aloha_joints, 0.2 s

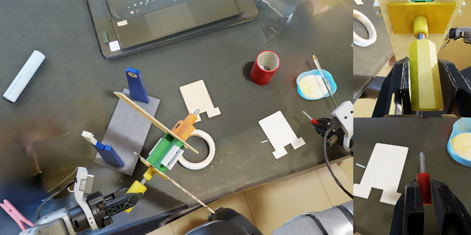R joints 19 -87 43 24 96 -32 40, 167 -395 60, 73 19 -66, 19 -98 -6, 13. L joints -36 62 -20 -1 -86 66 -52, 218 59 172, -8 -99 -14, -48 -9 87, 26. Camera 96 35 979, 26 -15 -95, -49 -87 0
[-0.626, 1.088, -0.354, -0.017, -1.505, 1.155, -0.899, 0.33, 0.337, -1.514, 0.749, 0.412, 1.673, -0.563, 0.693, 0.17]

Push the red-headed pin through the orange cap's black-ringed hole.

[-0.626, 1.088, -0.354, -0.017, -1.505, 1.155, -0.899, 0.00, 0.337, -1.529, 0.731, 0.377, 1.731, -0.511, 0.804, 0.00]
